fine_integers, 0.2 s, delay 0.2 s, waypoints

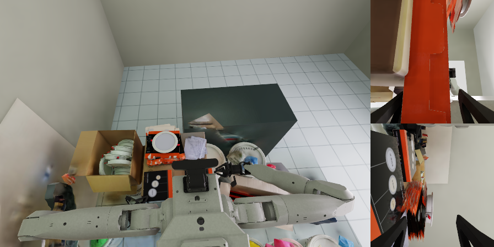R 276 -162 127, -2 100 1, 0 -1 100, 61. L 162 288 21, 66 -75 0, 0 0 100, 65. Camera -102 45 1220, 57 -2 -82, -6 -100 -2
27649,-16150,12670,244,-22002,-22272,6092,16215,28783,2053,14943,5652,5618,6504

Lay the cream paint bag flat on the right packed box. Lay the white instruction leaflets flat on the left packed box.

27928,-16532,12353,-78,-22166,-22356,2950,15392,29656,2041,15009,5679,5505,6626
